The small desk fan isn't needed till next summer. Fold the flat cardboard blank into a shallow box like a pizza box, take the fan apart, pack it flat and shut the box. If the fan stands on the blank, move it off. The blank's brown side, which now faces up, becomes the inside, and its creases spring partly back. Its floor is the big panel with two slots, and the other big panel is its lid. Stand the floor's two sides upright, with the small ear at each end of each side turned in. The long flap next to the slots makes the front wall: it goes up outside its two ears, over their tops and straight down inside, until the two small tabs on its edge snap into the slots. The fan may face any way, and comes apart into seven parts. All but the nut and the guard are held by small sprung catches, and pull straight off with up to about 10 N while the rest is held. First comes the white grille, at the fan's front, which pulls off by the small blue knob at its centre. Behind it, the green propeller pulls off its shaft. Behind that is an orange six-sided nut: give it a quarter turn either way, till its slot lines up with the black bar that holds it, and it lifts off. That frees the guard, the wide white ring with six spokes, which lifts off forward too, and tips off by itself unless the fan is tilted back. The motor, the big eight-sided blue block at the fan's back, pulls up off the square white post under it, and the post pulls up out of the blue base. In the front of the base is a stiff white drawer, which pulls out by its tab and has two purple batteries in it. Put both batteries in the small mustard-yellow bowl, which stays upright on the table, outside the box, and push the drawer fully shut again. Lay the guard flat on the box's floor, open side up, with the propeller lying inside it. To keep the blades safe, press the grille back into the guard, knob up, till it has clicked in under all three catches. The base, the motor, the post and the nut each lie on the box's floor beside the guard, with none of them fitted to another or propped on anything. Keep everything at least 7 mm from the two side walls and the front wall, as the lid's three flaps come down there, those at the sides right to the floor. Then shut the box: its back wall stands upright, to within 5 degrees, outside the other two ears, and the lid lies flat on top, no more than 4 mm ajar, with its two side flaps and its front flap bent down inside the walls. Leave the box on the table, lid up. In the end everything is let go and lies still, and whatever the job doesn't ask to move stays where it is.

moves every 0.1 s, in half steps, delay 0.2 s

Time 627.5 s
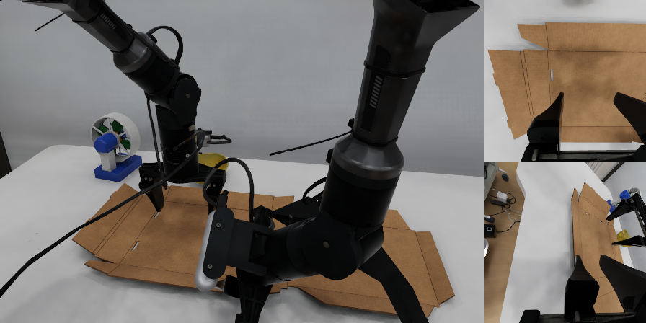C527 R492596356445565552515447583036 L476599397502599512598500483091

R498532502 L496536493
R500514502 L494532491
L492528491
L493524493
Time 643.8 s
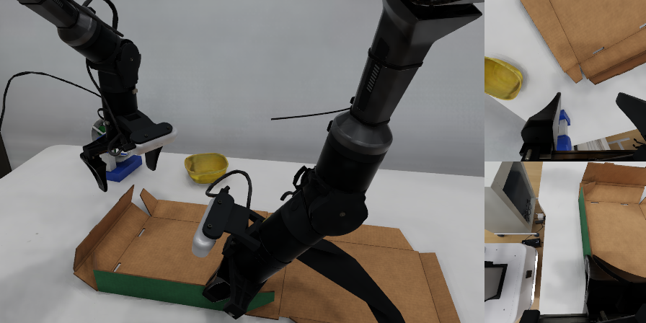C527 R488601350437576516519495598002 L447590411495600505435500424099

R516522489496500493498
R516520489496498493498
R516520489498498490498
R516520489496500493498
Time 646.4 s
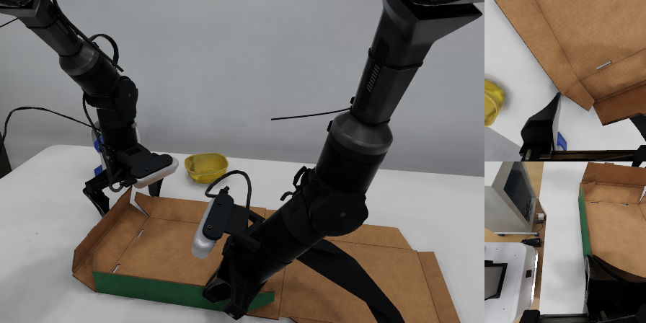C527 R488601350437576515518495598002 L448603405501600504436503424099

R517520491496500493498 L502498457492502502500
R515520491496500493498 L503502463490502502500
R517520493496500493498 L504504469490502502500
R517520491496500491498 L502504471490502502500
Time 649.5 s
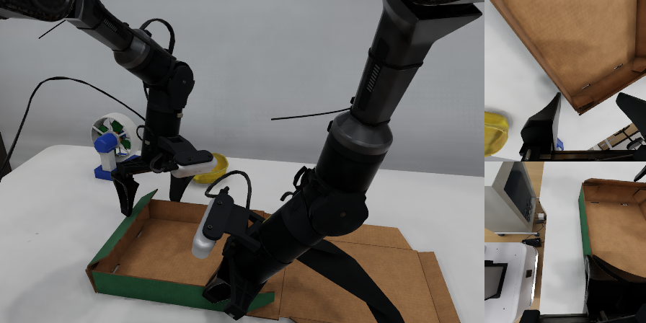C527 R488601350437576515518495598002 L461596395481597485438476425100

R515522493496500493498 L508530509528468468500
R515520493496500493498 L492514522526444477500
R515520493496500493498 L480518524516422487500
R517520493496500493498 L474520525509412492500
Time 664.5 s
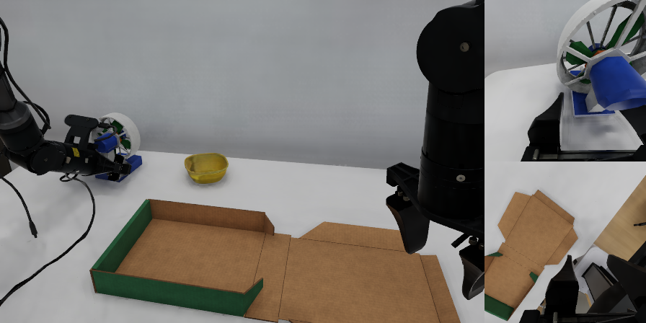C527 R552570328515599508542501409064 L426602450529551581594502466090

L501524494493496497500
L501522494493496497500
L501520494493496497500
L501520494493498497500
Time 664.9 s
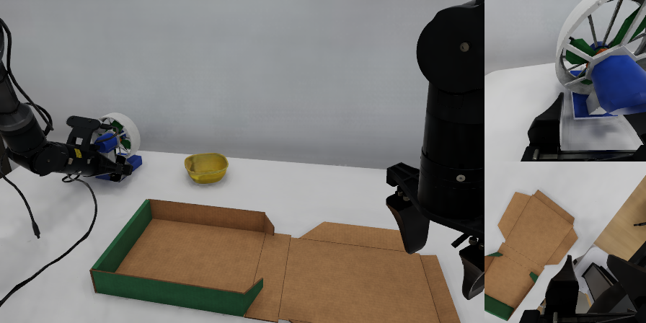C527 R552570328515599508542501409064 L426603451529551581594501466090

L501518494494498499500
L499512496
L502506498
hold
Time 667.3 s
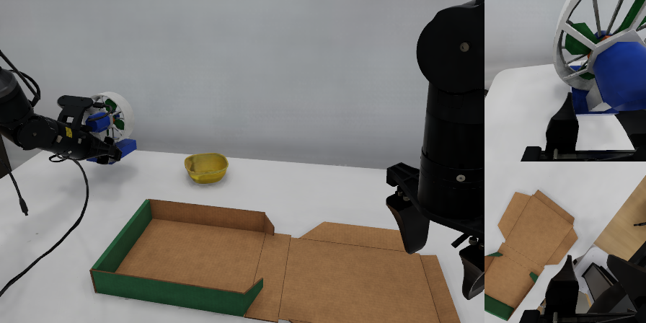C527 R552570328515599508542501409064 L427591441528558577594498467064

L624460427514528497490
L621456429516526497490
L619454432518526497490
L617454432518526497490
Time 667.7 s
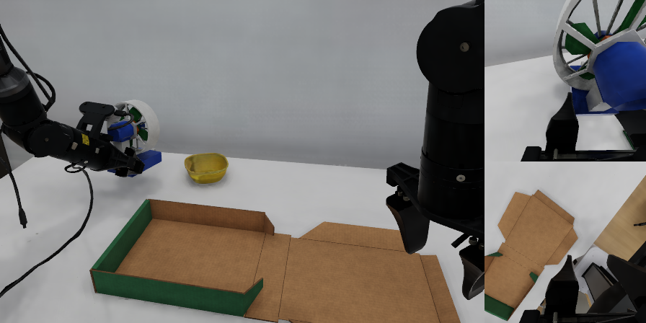C527 R552570328515599508542501409064 L445591427538560570589497455064

L617456430515524495490
L618458428515524495490
L618458428515524493490
L618460428515524493490
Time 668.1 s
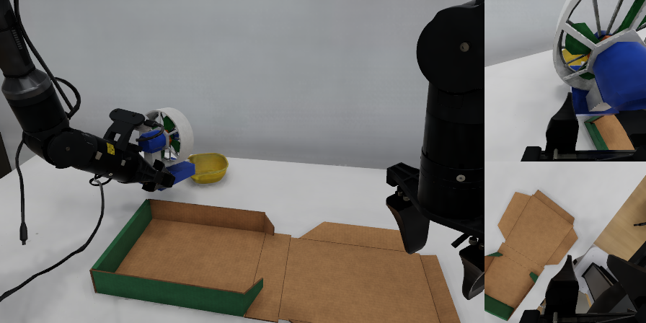C527 R552570328515599508542501409064 L463590413547560565582497442064

L618460428515524493490
L618460428515524493490
L616460426515524491490
L616460426513522491490
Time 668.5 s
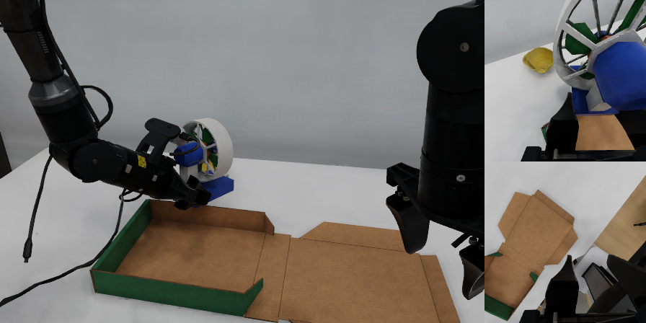C527 R552570328515599508542501409064 L482590398556560557573497432064

L618460426513522491490
L618464426513522491490
L620464426511524492490
L620470426511524492490
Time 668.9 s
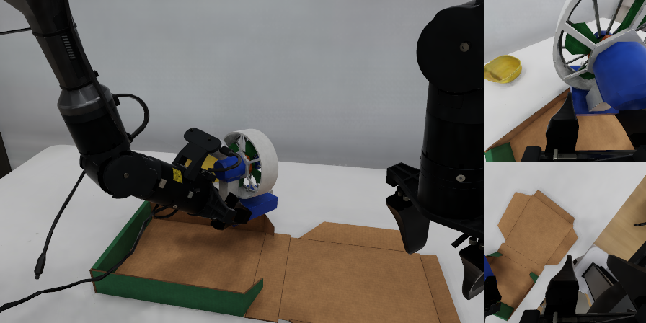C527 R552570328515599508542501409064 L500588384564558550563498423064

L619474422509524494490
L617474422509522494490
L617474422507522493490
L601494435507520493490
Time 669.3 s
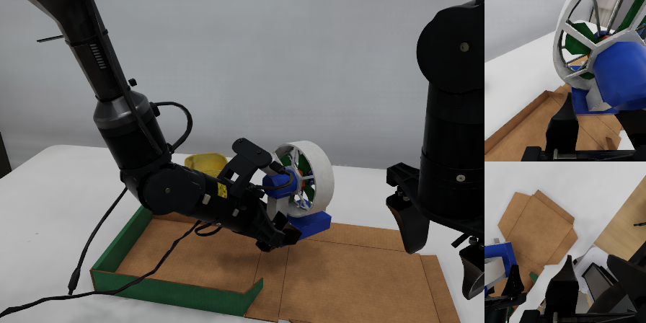C527 R552570328515599508542501409064 L518587370570557542552498415064

L587514446507516493490
L555554471507510493490
L533584490507504493490
L521560504508502490490
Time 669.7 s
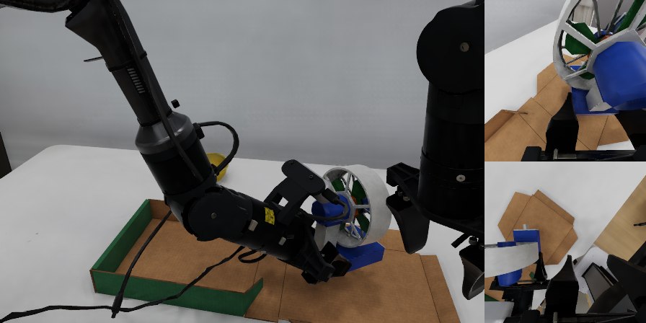C527 R552570328515599508542501409064 L533592358574558534543498410064

L520524508508500488490
L520498508508502486490
L513502506506502491490
L509500504505502493490
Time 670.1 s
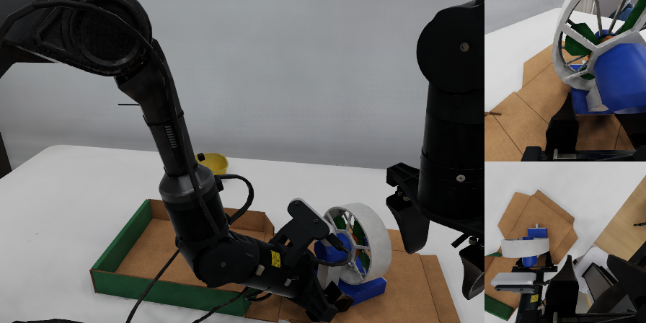C527 R552570328515599508542501409064 L535605358575557534542499409064

L507500503
hold
hold
hold
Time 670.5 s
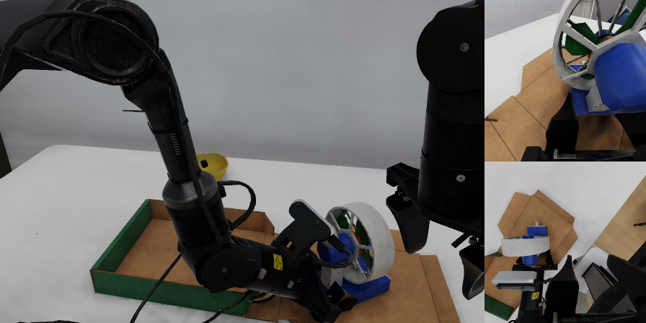C527 R552570328515599508542501409064 L536605358576554535542499409064

L500500500502500498519
L500500500502500498519
L500500500500500500515
hold
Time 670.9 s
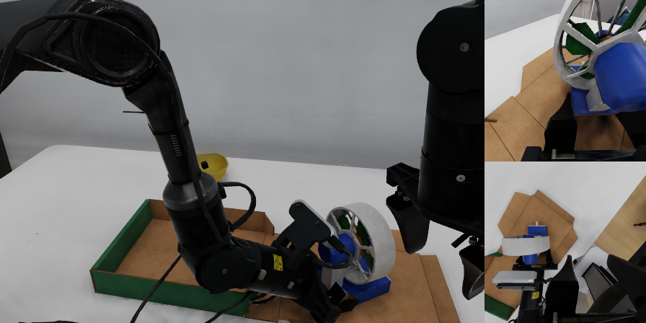C527 R552570328515599508542501409064 L536605358577554535542499409073

L502496500
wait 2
R475502527
R450504555
R429502577 L464476485
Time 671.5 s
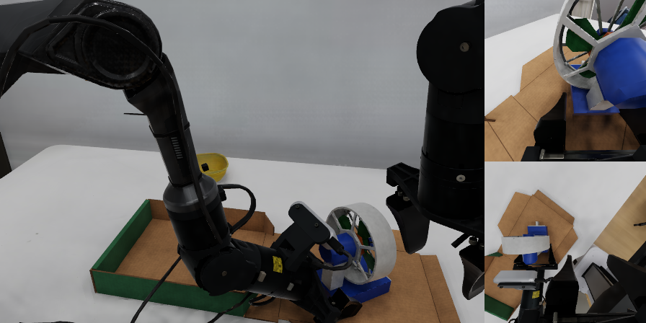C527 R552570328516599507542500409064 L536605358577554535542499409081

R421500587 L427452470
R421500587 L400440471500520500500
R423500584 L396434478502540498500
R424498582 L393440493502560498509
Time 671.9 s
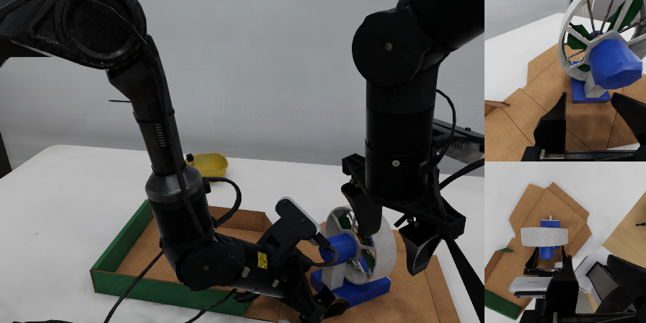C527 R542572339516599507543499410064 L529601355576555534541500409081

R424498580 L392444499502572498509
R449496553 L427464492500554498500
R472494526 L462484485498532500500
R491492506 L486498480498514502500
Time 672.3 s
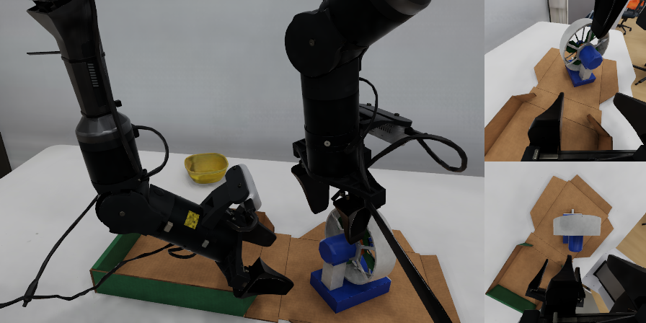C527 R530573353516598508543500410064 L512591356584553510512500401090

R494492501 L493502487
R494492501 L493502495
R492492502 L493502497
R494494501 L493502497
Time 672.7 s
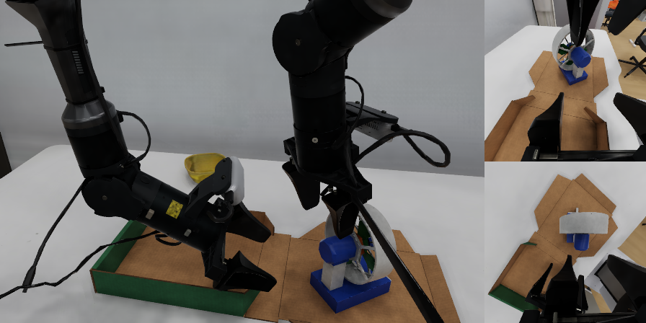C527 R528573355517598507543499410064 L510589355585553502502500400090

R496496501 L495502497
hold
hold
hold
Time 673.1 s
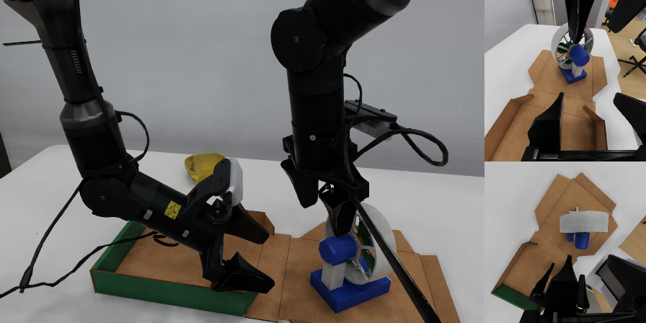C527 R528573355516598507542500409064 L509590354584554502502500400090

hold
R507522505502498502500
R516546509
R520564510
R523572512
R522562510
R522552508
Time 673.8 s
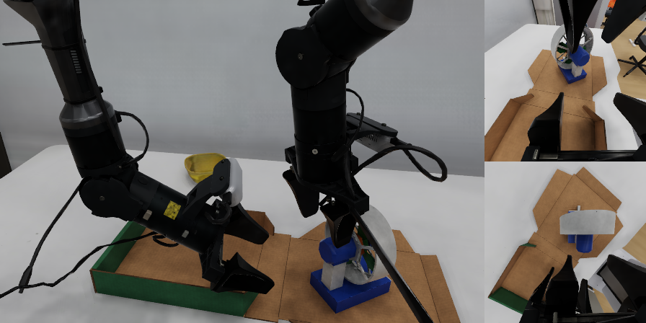C527 R528579355515599507541501409064 L509590354584554502502500400090

R520540506
R518534507
R515530505
R515528503
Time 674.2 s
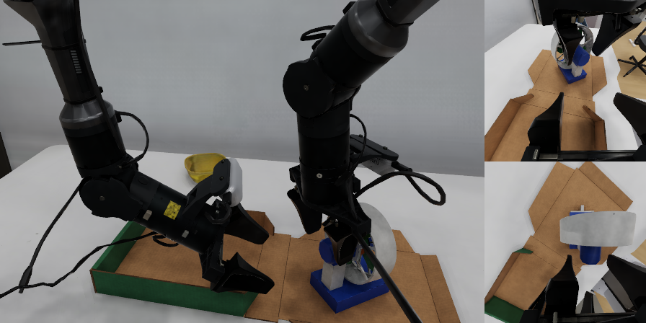C527 R530586357514599508542501409064 L509590354584554502502500400090

R513522502
R512514500
R512510500
R512510500
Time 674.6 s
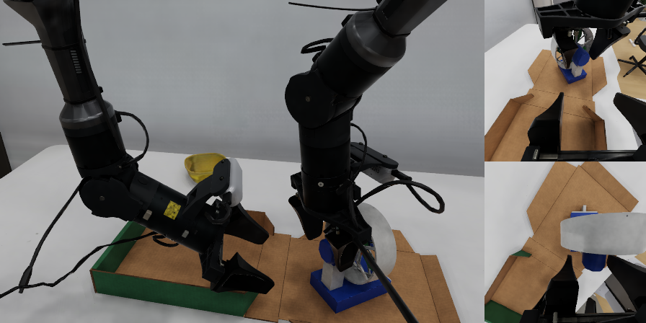C527 R531588357514599508542501409064 L509590354584554502502500400090

R510508500
R510508498
R508508498
R506506499
R502502500
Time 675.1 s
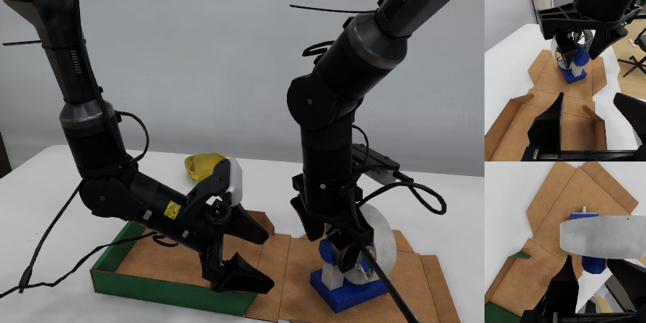C527 R532589357515599508542501409064 L509590354584554502502500400090

hold
R500500500500498500460
R500500500500498500460
R500500500500498500460
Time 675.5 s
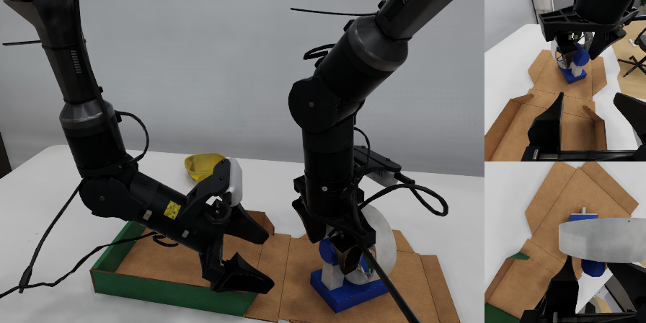C527 R532590357515599508543501410057 L509590354584554502502500400090

R500500500500500500467
R500500500500500500467
R500500500500500500467
hold
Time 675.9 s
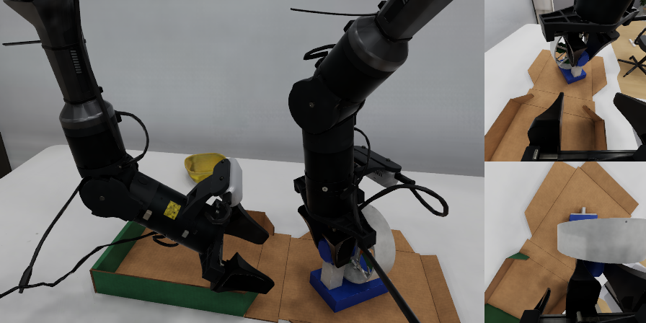C527 R532590357515599508543501410034 L509590354584554502502500400090

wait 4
R500490500500498500490
R502478498500496500490
R506476491500470498490
R511476484502446498490
R513478481502428500490
R511480484504420501490
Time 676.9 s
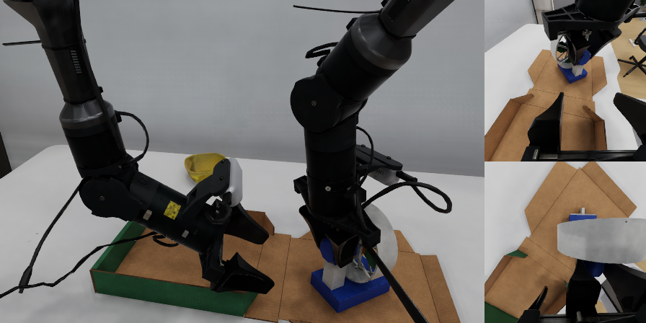C527 R533589356515599508550499413034 L509590354584554502502500400090

R510482488504418501490
R511482492506418501490
R513484495507418503490
R514484499507420503490
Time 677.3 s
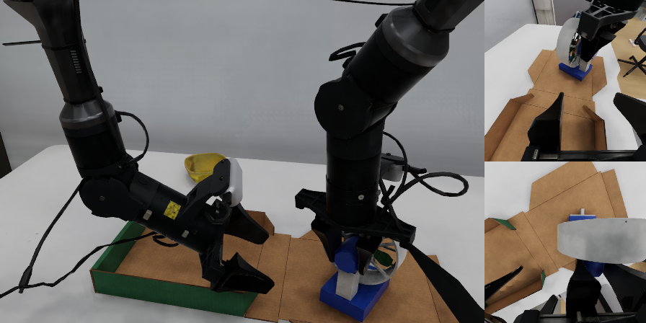C527 R537588351511599511581497442034 L509590354584554502502500400090

R513484502507420503490
R511484502507420503490
R511486504507420505490
R512486508505422505490
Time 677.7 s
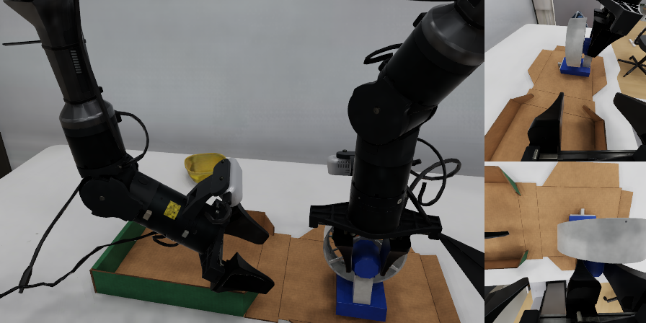C527 R541588348505599514599497484034 L509590354584554502502500400090

R511486512507422505490 L513504506500508500500
R511486512507420505490 L526508509500516500500
R509486515507420505490 L537512513500522500500
R509486517507420505490 L539520511498526500500
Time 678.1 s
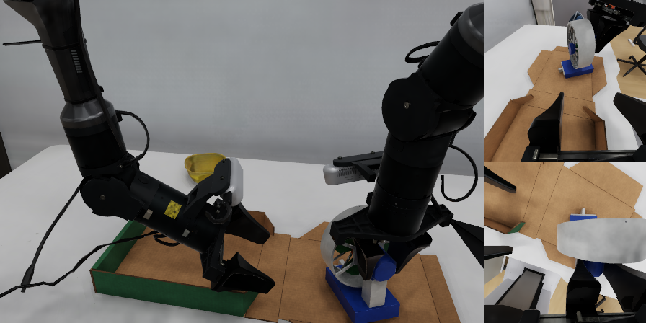C527 R544588347497599513596499529034 L510589354585553500500500400090

R508488519507422503490 L537524511496526503500
R508490519507422503490 L537524511496526503500
R507494523505422503490 L537522511499526504500
R505498527505420503490 L536522509499526504500
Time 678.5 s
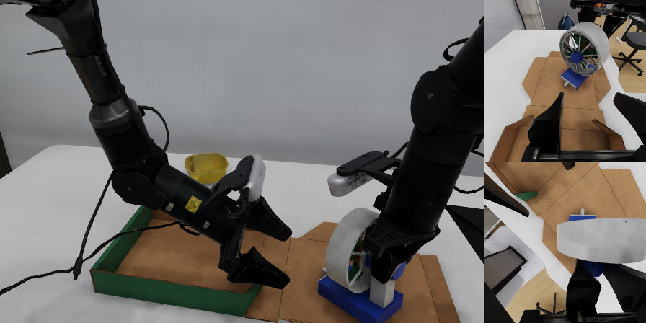C527 R547588348490599510573501568034 L517591357584552488485501401090

R503504524505438503490 L535524512499526504500
R497508517503456504490 L535524512496526503500
R494504511503478504490 L524520506496518503500
R493500507500490502490 L510512500496510501500
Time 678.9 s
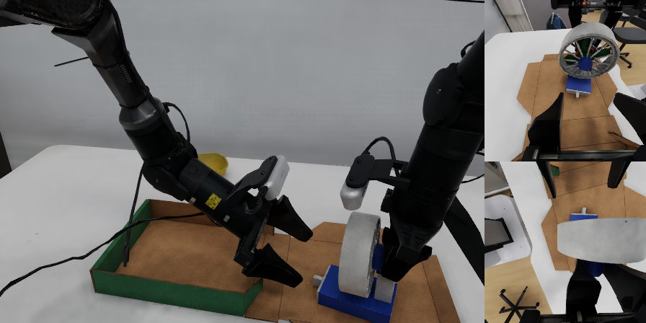C527 R549589350486599507541500591033 L523593359581553476471502404090

R493500504 L503506495
R493500504 L504504497
R493500504 L504504497
R493498504 L504506499
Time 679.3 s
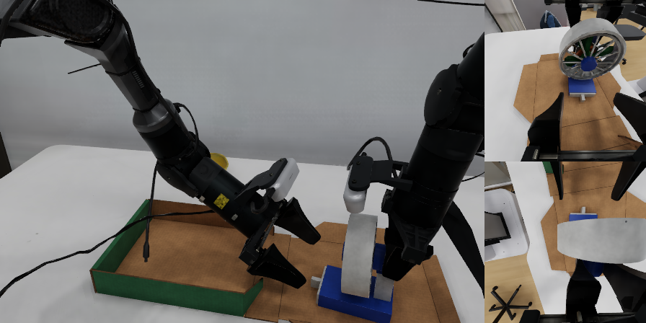C527 R549590351485599507535499594033 L525594360579554471465501406090

R494498501 L502504498
R496500501
R496500501
R496498501
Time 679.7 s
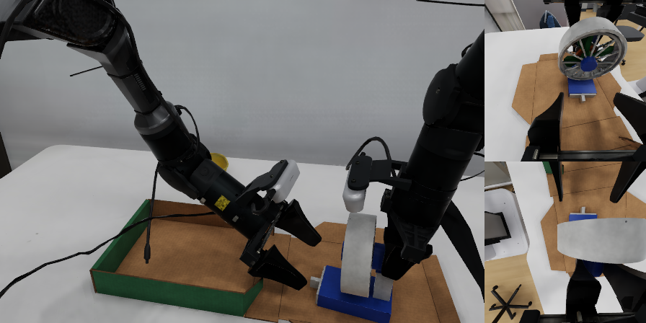C527 R549590352485599506535499594033 L525595360579553470465500406090

hold
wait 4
L520518498500498500500
L538534497
L545538491
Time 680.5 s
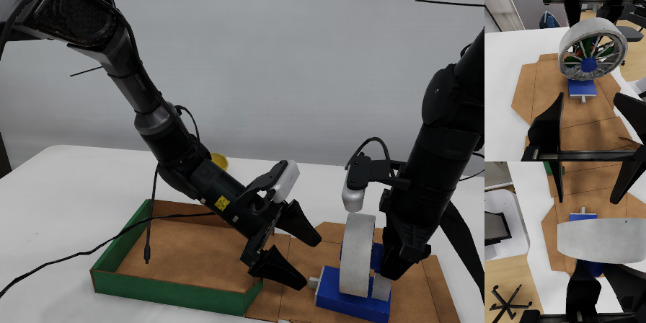C527 R548590352484599506534500594034 L526595360579553470465500406090

L544532487
L538524488
L535520491
L529518492
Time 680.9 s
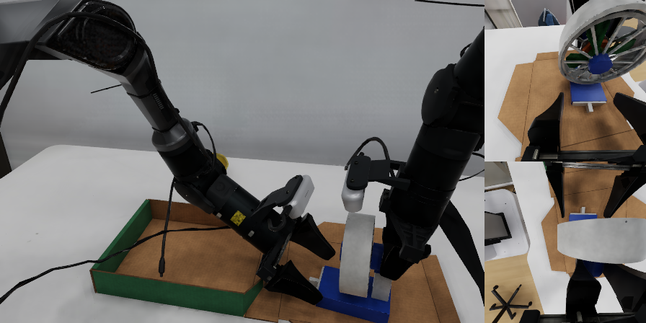C527 R548590352484599506534500594034 L532601358579553469464499407090

L526516495
L524514495
L522512496
L514508497
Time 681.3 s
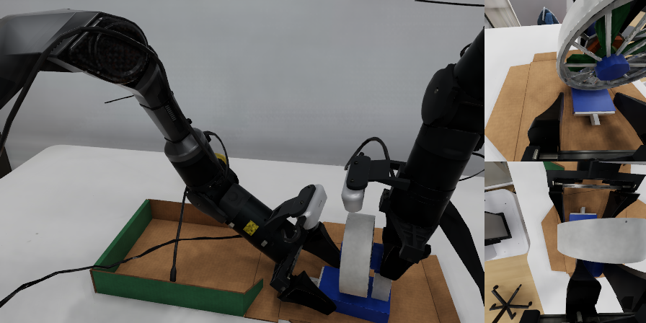C527 R548590352484599506534500594034 L536604357579553469464500407090

L508504498
L506502501
L506502501
L506502501
